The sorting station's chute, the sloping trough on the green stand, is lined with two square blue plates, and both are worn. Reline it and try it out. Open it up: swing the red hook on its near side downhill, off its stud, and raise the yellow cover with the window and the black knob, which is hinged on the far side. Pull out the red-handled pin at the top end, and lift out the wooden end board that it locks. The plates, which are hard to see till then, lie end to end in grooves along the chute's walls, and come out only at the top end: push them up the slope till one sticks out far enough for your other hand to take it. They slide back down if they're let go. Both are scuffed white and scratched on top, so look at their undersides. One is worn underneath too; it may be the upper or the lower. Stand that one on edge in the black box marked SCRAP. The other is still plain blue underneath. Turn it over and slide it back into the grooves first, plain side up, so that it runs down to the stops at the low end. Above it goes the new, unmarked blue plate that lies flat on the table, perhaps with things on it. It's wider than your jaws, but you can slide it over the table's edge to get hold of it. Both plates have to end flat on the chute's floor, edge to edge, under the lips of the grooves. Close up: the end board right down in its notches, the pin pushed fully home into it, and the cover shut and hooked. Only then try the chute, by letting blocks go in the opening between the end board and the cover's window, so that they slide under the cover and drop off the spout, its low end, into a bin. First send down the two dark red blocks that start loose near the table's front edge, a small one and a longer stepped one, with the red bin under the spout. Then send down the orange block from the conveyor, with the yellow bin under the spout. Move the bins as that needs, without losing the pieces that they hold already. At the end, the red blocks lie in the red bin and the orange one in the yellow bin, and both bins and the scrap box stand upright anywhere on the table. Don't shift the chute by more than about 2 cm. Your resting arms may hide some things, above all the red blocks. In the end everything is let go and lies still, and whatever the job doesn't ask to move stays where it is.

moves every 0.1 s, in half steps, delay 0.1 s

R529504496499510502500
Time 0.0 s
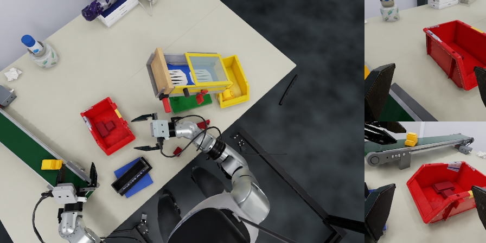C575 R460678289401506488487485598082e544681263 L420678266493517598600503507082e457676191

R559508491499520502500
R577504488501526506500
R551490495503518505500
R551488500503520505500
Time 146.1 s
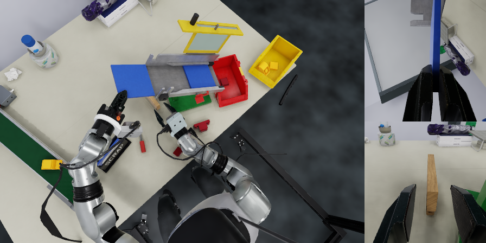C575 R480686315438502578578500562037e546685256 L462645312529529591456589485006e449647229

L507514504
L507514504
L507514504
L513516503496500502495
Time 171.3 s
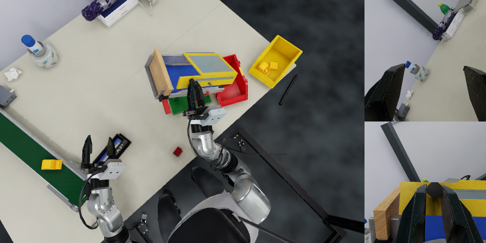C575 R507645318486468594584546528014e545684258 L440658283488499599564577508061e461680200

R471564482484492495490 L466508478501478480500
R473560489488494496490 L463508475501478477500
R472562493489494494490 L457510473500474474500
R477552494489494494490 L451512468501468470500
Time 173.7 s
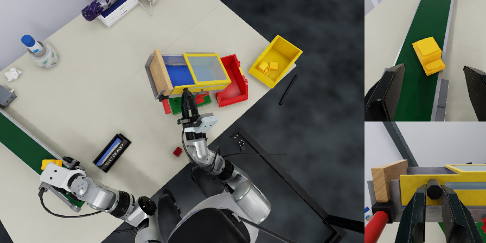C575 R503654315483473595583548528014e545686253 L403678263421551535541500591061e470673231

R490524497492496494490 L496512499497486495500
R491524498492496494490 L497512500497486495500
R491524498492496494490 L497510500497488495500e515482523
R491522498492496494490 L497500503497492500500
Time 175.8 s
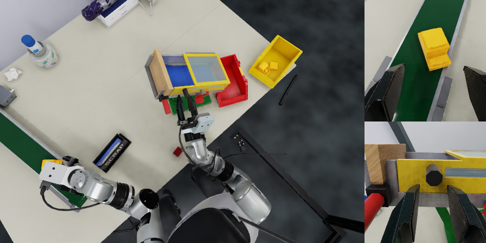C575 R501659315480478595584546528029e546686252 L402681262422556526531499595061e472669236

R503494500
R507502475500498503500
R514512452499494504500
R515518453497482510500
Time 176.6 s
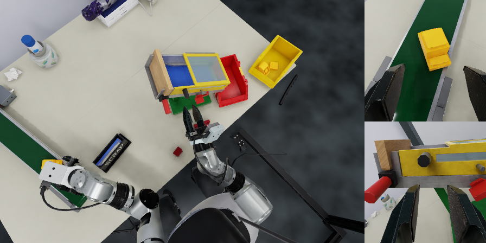C575 R506663306466480592573557539029e557685241 L402681262422556526531499595061e472669236

R532520480478480536500
R535520485477492538500
R536520488474498538500
R529518496472504537500
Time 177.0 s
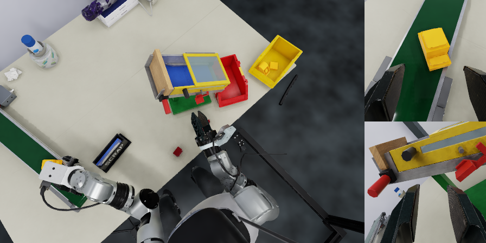C575 R511667303463484592556575535029e563682234 L402681262422556526531499595061e472669236

R526518500471504536500
R518516510472504534500e504498501
R517518514472504534500e505498509
R512516520472500534500
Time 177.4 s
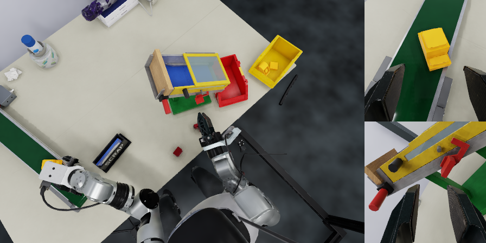C575 R515669304468491594539590521029e563682232 L402681262422556526531499595061e472669236

R506520521475498531500
R505518519481498523500
R502516517485498519500
R502512517486498517500
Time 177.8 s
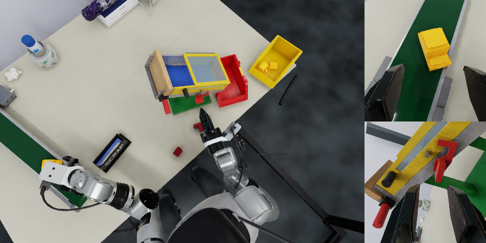C575 R515670307469497595523597511029e563682235 L402681262422556526531499595061e472669236

R502510517487496516500
R502510517487496516500
R500510513490496512500
R501508506495498506500
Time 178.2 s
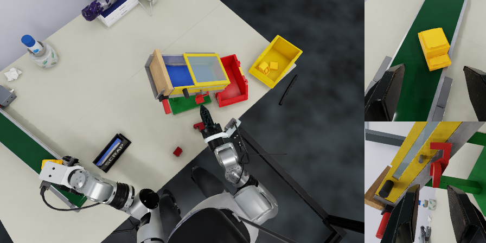C575 R515671310467499594513599505029e563682237 L402681262422556526531499595061e472669236

R503508503
R502506501
R503506500
R503506500
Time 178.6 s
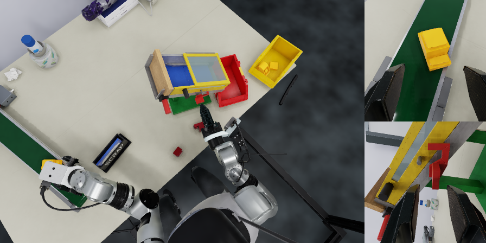C575 R515671310467499594512599505029e563682237 L402681262422556526531499595061e472669236

R503506500
hold
hold
hold
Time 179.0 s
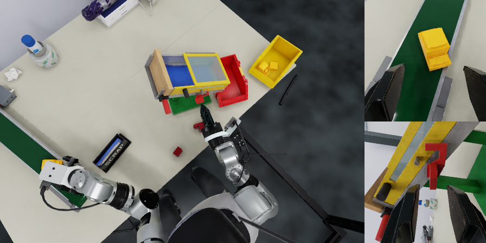C575 R515672310466500594512599504029e563682238 L402681262422556526531499595061e472669236

hold
R495500509500502500493
R495498516500502500493
R495498519500502500495
R496500517
R496500517498502499500
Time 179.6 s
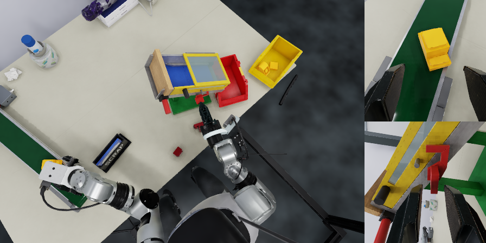C575 R514672313467500594512599504023e562683240 L402681262422556526531499595061e472669236

R495500516500502497500
R495500516
R498500512
R501498506
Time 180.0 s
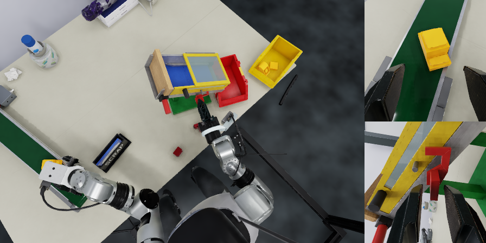C575 R513672315467501595513599504023e560683242 L402681262422556526531499595061e472669236

R500498503502502501477
R500498503502502501477
R499498502502502501490
R499498502500502500493
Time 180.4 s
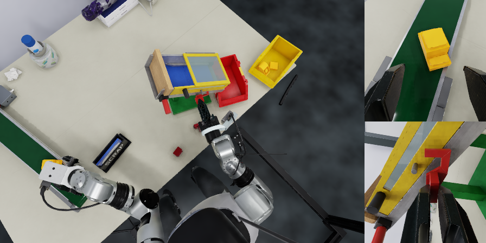C575 R513672316468501595513599504008e560683242 L402681262422556526531499595061e472669236

R499498502500502500493
R499498502500502500493
R499498502512502466493
R499498502524502429493
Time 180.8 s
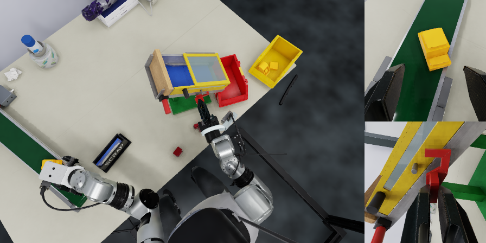C575 R513672316468501595518598505008e561683244 L402681262422556526531499595061e472669236

R500498500534502404493
R502498501535502400493
R500498500535502400493
R502498501535502400493
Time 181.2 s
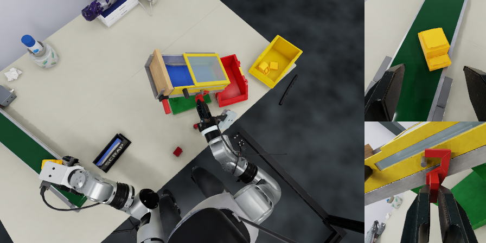C575 R513672316468501595569568523008e566679249 L402681262422556526531499595061e472669236

R502498501523502434493
R502498501512502469493
R502498501504502493493
R502496501
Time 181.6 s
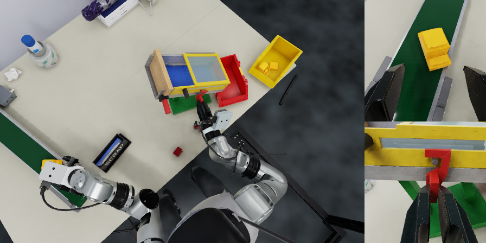C575 R514672316468501595585544528008e568676253 L402681262422556526531499595061e472669236

hold
R502496501
hold
hold
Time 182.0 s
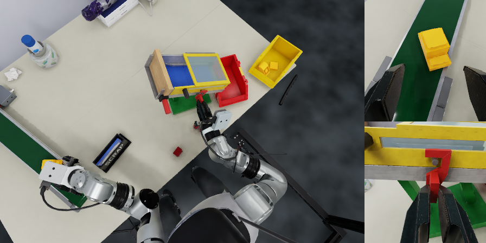C575 R514672316468501595586543528008e568676253 L402681262422556526531499595061e472669236

hold
hold
R502498501502500501519
R502498501502500501519
